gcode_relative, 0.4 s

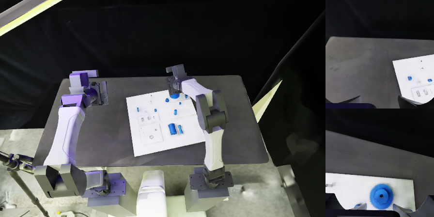R 496 -130 64, 65 14 -75, 22 -98 0, 52. L 337 248 234, 75 -1 -66, -1 -100 0, 73. Camera -196 -26 926, 56 -2 -83, -6 -100 -2

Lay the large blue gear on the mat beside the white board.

T1 G91 G1 X0.2 Y0.1 Z-0.9 A0.0 B0.1 C-0.1 S52.3
